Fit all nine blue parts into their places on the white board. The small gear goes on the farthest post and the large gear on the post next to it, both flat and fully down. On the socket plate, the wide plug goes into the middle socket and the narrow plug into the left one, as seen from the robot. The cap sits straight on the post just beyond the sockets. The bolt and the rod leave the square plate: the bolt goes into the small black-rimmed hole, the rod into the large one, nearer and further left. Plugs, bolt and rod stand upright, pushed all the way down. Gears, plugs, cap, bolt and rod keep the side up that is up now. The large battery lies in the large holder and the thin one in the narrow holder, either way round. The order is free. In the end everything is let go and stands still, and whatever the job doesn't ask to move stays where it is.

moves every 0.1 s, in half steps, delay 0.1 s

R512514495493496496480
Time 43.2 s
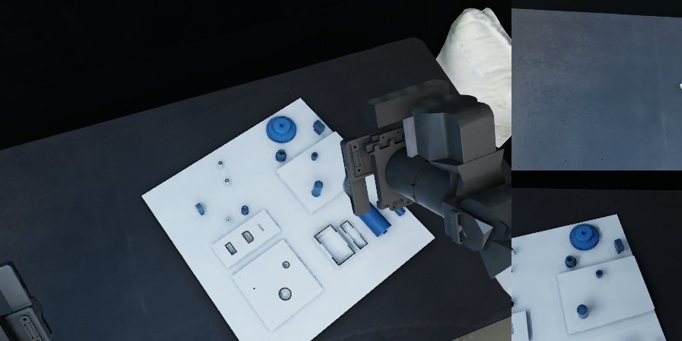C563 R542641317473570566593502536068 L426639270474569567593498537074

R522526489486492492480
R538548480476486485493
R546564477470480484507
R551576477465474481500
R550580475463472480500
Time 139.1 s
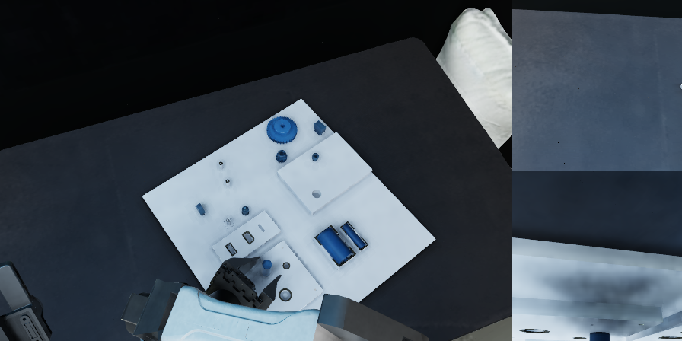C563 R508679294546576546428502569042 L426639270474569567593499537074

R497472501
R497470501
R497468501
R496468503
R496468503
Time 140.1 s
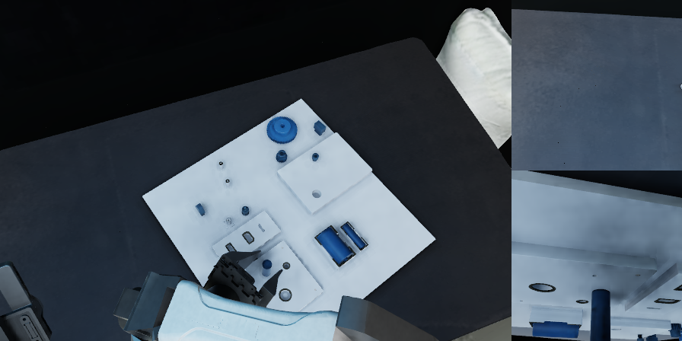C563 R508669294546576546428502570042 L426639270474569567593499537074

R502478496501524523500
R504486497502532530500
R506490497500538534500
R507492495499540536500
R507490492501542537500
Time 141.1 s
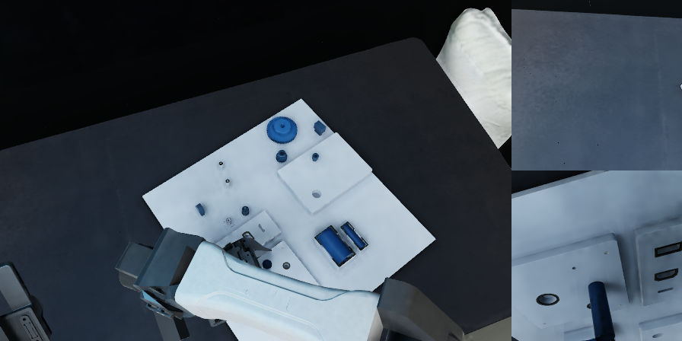C563 R509668293533590527468484593042 L426639270474569567593499537074

R508494489499542536500
R512498486498542533500
R516502483495542529500
R518506483495542527500
R517508482494542528500
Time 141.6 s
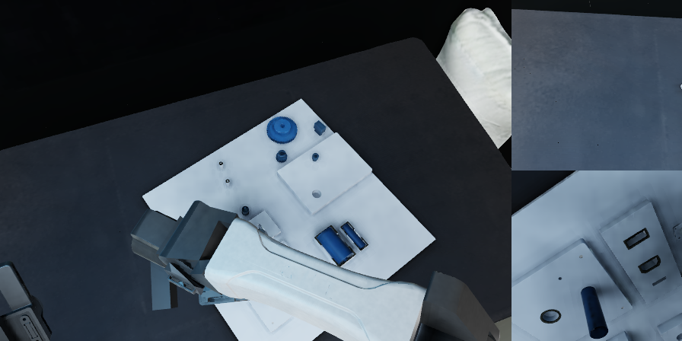C563 R509667292518596521497479598042 L426639270474569567593499537074

R518508483495542529500
R518506483495540529500
R518504483494540528500
R517506482494540528500
R517508482494542528500
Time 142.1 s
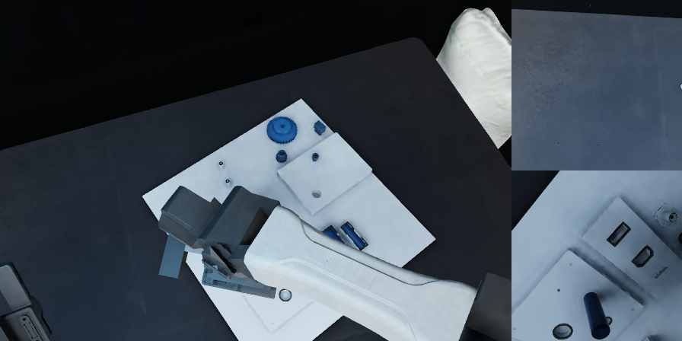C563 R510668292502598517526483595042 L426639270474569567593499537074

R518508480493540526500
R518508480493540526500
R517508482494540528500
R518508480494540528500
R518506480493540526500
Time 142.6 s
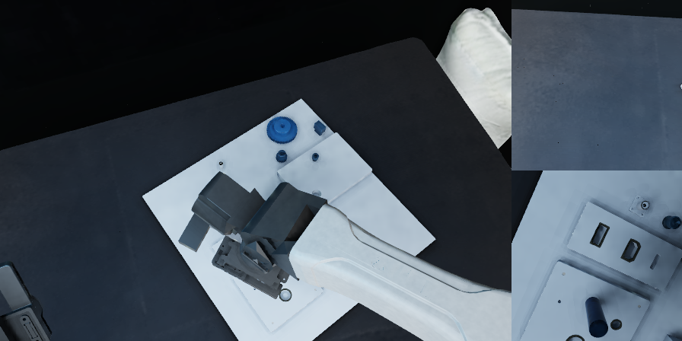C563 R511668291487597518552491585042 L426639270474569567593499537074

R515508481493534521500
R514510483493528517500
R513510484493518508500
R514510487494510503500
R512510491497504501500
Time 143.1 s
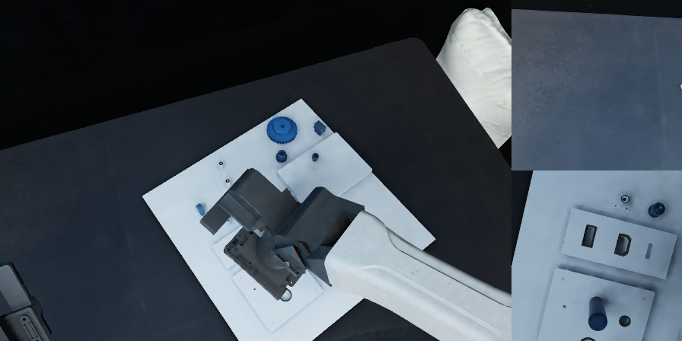C563 R511668289479596519565499576042 L426639270474569567593499537074

R514510491
R514510491
R514508491
R512506495
R507504499
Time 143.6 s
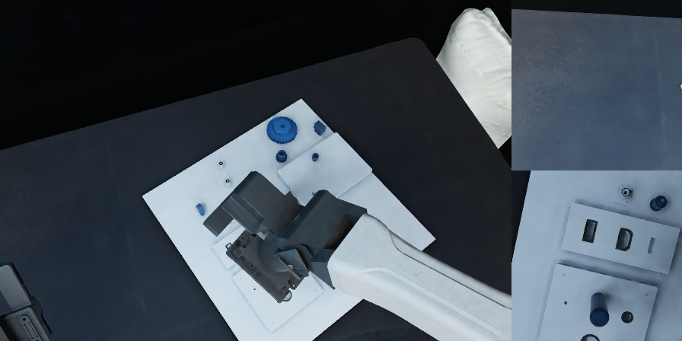C563 R513669288479596518566500575042 L426639270474569567593499537074

hold
hold
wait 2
R491512509
R483524516
R476538519
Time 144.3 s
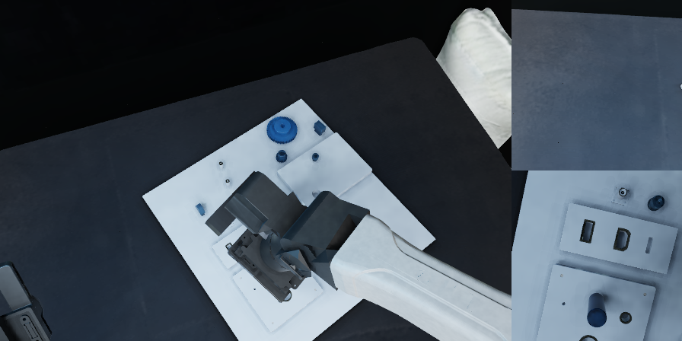C563 R512669290477595520566500575042 L426639270474569567593499537074

R479550518494500494500
R483548514492500493500
R483540514494500494500
R483532516
R483528514
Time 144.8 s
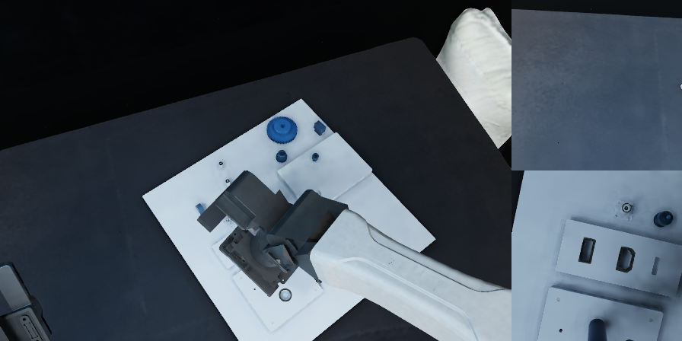C563 R509676292478596519566500575042 L426639270474569567593499537074

R486524513
R483522514
R483520514
R483520514
R483518516
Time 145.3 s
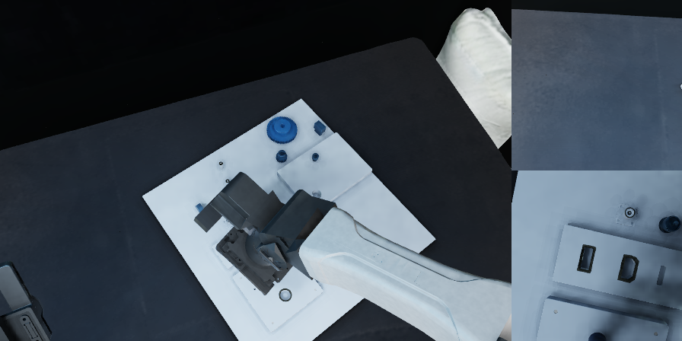C563 R508679293479596518566500575042 L426639270474569567593499537074

R483516516
R483512514
R486508513
R486506513
R486506513
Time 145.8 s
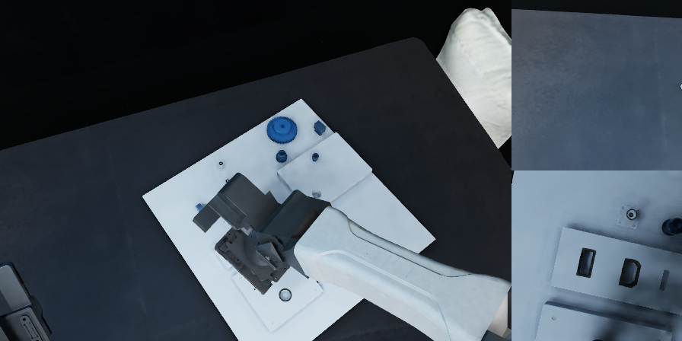C563 R507680294479596518566500575042 L426639270474569567593499537074

R486506513
R488504509
R492500507
R495498504
hold
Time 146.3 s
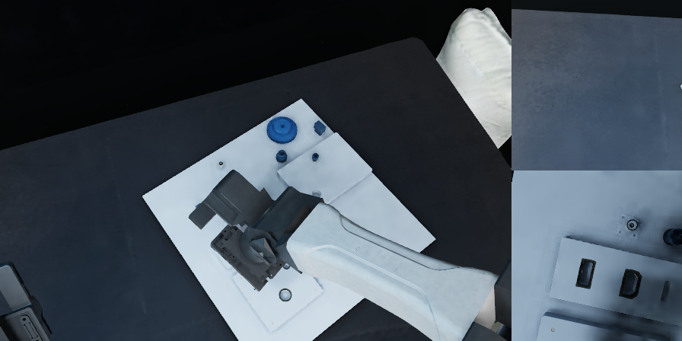C563 R505681295479596518566500575042 L426639270474569567593499537074

hold
hold
hold
R500500500500500500460
R500500500500500500460
R500500500500500500475
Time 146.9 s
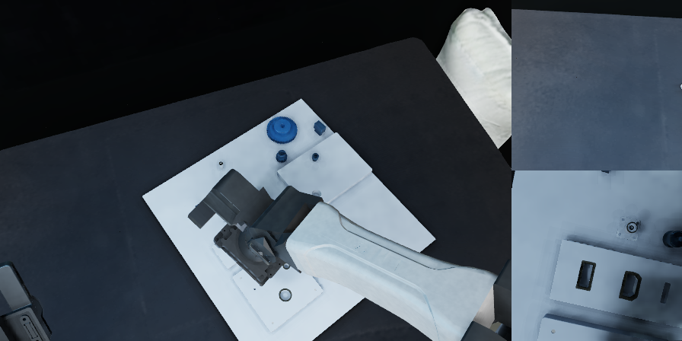C563 R505681295479596518566500575013 L426639270474569567593499537074

R500500500500500500488
R500500500500500500488
R500500500500500500488
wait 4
R500496500
R500494500
R500488500
R501484498
R500480500
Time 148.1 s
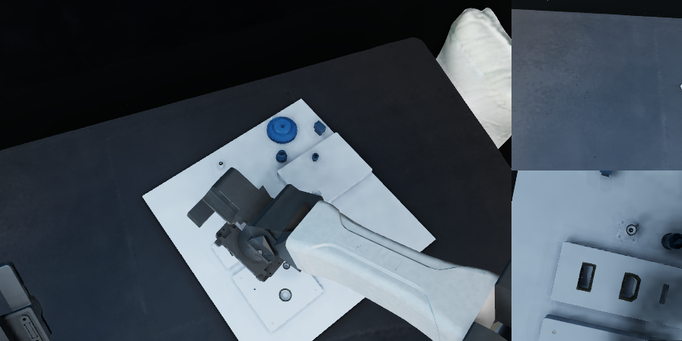C563 R505679295479596518566500575013 L426639270474569567593499537074

R500478500
R500476500
R500474500
R500474500
R499474502
